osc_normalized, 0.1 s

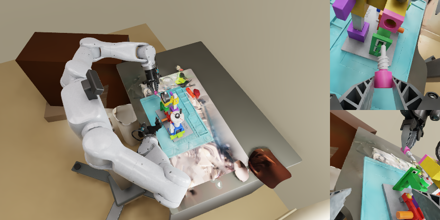R 273 32 101, 39 86 -31, 85 -21 48, 81. L 382 202 119, -3 -54 -84, -93 -30 23, 21. Camera 68 -577 1118, 26 51 -82, 89 -45 0

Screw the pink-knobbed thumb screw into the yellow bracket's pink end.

[0.000, 0.000, 0.000, 0.000, 0.000, 0.000, -1.00, 0.015, -0.003, 0.019, -0.018, 0.002, -0.115, 0.87]
